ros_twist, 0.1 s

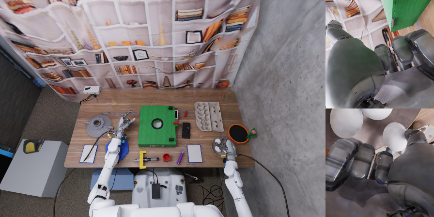R 456 -465 81, 50 39 -77, -58 82 4, 35, tips -51 -141 232, -49 -187 232, -19 -138 132, 1 -142 128, 18 -151 119. L 646 193 146, 37 -93 2, 83 32 -46, 94, tips -91 113 220, -95 225 217, -42 139 132, -21 145 131, -2 149 119. Camera 58 -13 1304, 49 -2 -87, -1 -100 1

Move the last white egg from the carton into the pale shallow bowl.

right_twist: {linear: {x: -0.005, y: -0.001, z: -0.036}, angular: {x: 0.00, y: 0.00, z: 0.00}}
right_gripper: {position: 0.027}
right_thumb: {thumb_x: 0.000, thumb_y: 0.000, thumb_z: 0.000}
right_index: {index_x: 0.000, index_y: 0.000, index_z: 0.000}
right_middle: {middle_x: 0.000, middle_y: 0.000, middle_z: 0.000}
right_ring: {ring_x: 0.000, ring_y: 0.000, ring_z: 0.000}
right_little: {little_x: 0.000, little_y: 0.000, little_z: 0.000}
left_twist: {linear: {x: 0.000, y: 0.000, z: 0.000}, angular: {x: 0.00, y: 0.00, z: 0.00}}
left_gripper: {position: 0.094}
left_thumb: {thumb_x: 0.000, thumb_y: 0.000, thumb_z: 0.000}
left_index: {index_x: 0.000, index_y: 0.000, index_z: 0.000}
left_middle: {middle_x: 0.000, middle_y: 0.000, middle_z: 0.000}
left_ring: {ring_x: 0.000, ring_y: 0.000, ring_z: 0.000}
left_little: {little_x: 0.000, little_y: 0.000, little_z: 0.000}
